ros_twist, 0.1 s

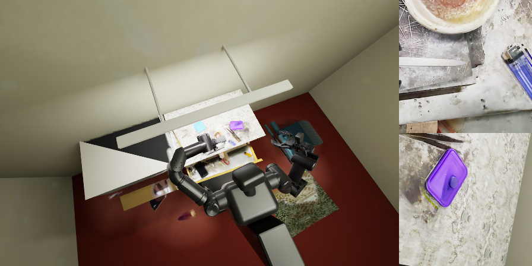R 264 -441 216, 74 31 -60, 40 -92 1, 103. L 361 8 54, -1 -35 -94, -100 2 0, 27. Camera 180 234 1223, 28 -10 -95, -32 -95 0

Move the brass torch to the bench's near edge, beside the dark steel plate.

right_twist: {linear: {x: 0.000, y: 0.000, z: 0.000}, angular: {x: 0.00, y: 0.00, z: 0.00}}
right_gripper: {position: 0.103}
left_twist: {linear: {x: 0.043, y: 0.060, z: 0.123}, angular: {x: 0.00, y: 0.00, z: 0.00}}
left_gripper: {position: 0.028}
